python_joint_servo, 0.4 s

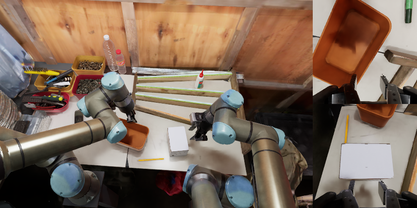R joints 76 -121 141 -102 -73 67, 258 -174 145, -5 33 -94, 99 15 0, 44. L joints 42 -103 135 -131 -96 29, 331 121 142, 4 -18 -98, 97 23 -1, 44. Camera -120 -18 1007, 53 3 -85, 6 -100 1
right.servo_j([1.329, -2.109, 2.454, -1.785, -1.269, 1.162])
right.gripper.move(0.044)
left.servo_j([0.735, -1.802, 2.349, -2.282, -1.677, 0.508])
left.gripper.move(0.044)

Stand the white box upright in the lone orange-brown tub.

left.servo_j([0.423, -1.788, 2.400, -2.488, -1.659, 0.243])
